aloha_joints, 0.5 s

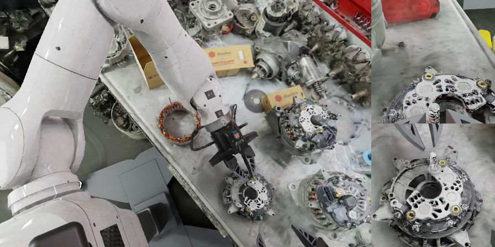R joints 24 -10 -28 -122 57 33 47, 345 -139 171, 13 63 -76, 98 -20 0, 79. L joints 154 56 -107 -108 -87 -38 -17, 369 9 98, 14 -91 -40, -99 -15 0, 23. Camera 193 39 762, 12 26 -96, 91 -42 0
[2.685, 0.976, -1.872, -1.893, -1.523, -0.656, -0.304, 0.29, 0.423, -0.167, -0.490, -2.124, 0.993, 0.577, 0.812, 0.99]

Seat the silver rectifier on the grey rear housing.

[2.588, 0.930, -1.842, -1.938, -1.543, -0.628, -0.356, 0.36, 0.423, -0.167, -0.490, -2.124, 0.993, 0.577, 0.812, 1.00]
